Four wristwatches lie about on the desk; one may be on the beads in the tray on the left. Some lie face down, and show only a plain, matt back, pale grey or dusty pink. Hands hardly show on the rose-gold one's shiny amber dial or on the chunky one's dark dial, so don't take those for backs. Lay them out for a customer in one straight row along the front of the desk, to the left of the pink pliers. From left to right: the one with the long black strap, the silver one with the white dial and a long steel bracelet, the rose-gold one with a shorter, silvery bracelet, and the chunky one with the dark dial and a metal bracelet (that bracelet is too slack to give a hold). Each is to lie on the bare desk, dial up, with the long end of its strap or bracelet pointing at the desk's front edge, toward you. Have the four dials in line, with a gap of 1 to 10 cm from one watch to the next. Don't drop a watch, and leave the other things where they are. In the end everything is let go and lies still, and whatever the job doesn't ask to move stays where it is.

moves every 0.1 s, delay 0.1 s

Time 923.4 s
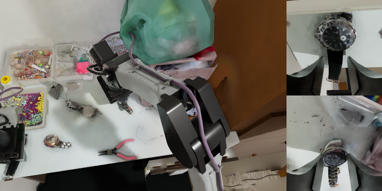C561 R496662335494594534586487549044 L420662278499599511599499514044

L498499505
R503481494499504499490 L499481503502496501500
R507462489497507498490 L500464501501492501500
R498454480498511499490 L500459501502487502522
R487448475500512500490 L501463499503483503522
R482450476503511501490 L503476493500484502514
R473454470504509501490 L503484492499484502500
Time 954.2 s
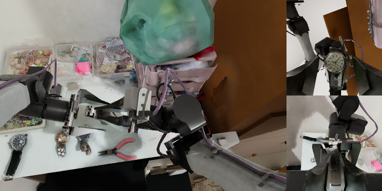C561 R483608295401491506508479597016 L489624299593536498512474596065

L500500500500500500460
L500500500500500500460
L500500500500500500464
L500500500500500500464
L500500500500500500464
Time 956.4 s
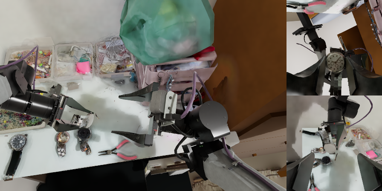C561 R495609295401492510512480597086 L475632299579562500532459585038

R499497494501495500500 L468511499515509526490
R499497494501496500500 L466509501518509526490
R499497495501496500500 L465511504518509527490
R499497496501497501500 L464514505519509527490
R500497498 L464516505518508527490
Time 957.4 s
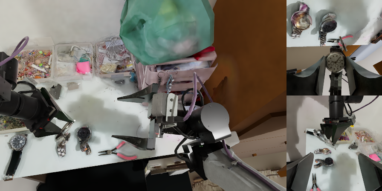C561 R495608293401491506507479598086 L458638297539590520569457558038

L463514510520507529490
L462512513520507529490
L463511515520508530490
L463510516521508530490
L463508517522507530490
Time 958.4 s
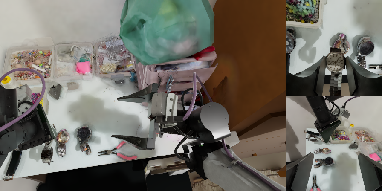C561 R495608293401491506507480598086 L443649294500584554595483527038

L469507516520503524490
L472505514516500519490
L476502516512499515490
L478499518511498513490
L481500516509497511490
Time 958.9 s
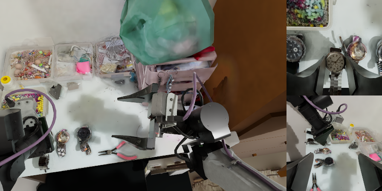C561 R495608293401491506507480598086 L440656293493578562598493519038

L482503512507496510490
L482504510505496509490
L482502511504496508490
L483503511504496508490
L484504511504496508490
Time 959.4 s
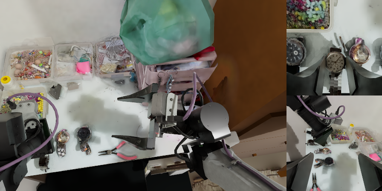C561 R495608293401491506508480598086 L439658293492577564598495519038

L484506509503496508490
L484506509503496507490
L484502510504496508490
L484500510504496508490
L484499509503496507490
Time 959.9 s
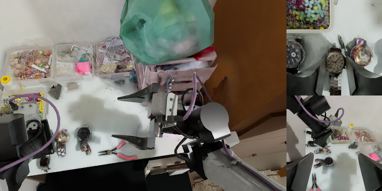C561 R495608293401491506508480598086 L439660293492577564598495518038

L484500508503495507490
L484500508503495507490
L484500508503495507490
L486499506502496507490
L489499504501497505490
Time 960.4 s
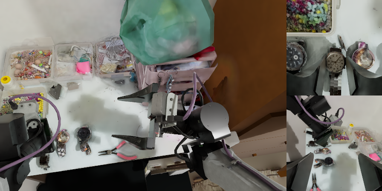C561 R495608293401491506508480598086 L437660295488575565598498520038

L492499502501498503490
L495499501
L498500500
hold
hold
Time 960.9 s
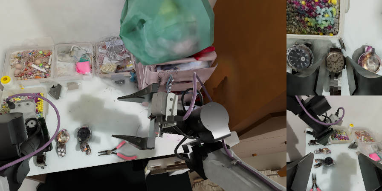C561 R495608293401491506508480598086 L435660295485574565597501522038

hold
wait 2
L501500500500500500519
L501500500500500500519
L501500500500500500517
hold
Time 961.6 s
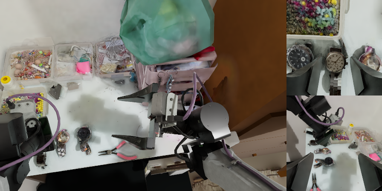C561 R495608293401491506508480598086 L435660295485574566597501522055

hold
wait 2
L503488485492500498500
L505476469484500497500
L505459469484500497532
L505447476488500497532
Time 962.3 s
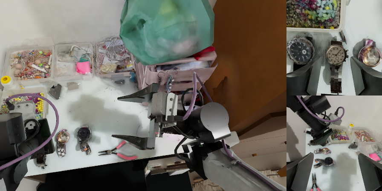C561 R495608293401491506508480598086 L435655291485578561597501522067

L505450476489500497520
L506455472489500496500
L507461471490501496500
L507463472491501496500
L506476477493501496500
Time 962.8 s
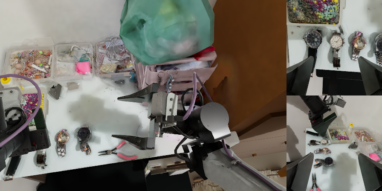C561 R495608293401491506508480598086 L436636288486581557597502522087

L505487482494500497500
L505494485495500497500
L504494489496500497500
L504492492498501497500
L504492494499501497500
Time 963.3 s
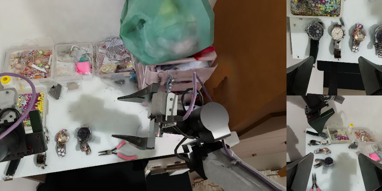C561 R495608293401491506508480598086 L436635284486584553597502522087

L503492496
L503494497
L502497498
hold
hold
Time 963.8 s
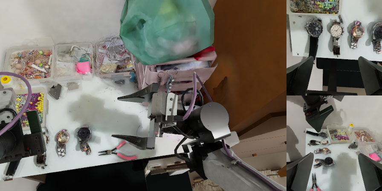C561 R495608293401491506508480598086 L437633283488584553598500522087

hold
hold
hold
hold
hold
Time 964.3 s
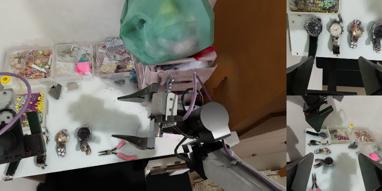C561 R495608293401491506508480598086 L437633283488584552598500522087

hold
hold
hold
hold
hold
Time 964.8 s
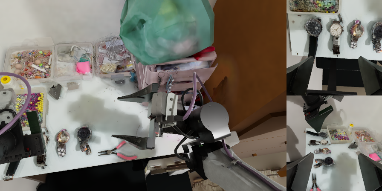C561 R495608293401491506508480598086 L437633283488584552598500522087

hold
hold
hold
hold
hold
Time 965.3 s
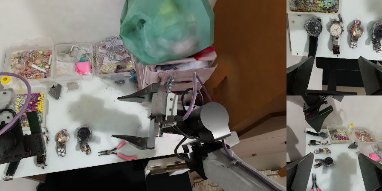C561 R495608293401491506508480598086 L437633283488584552598500522087

done
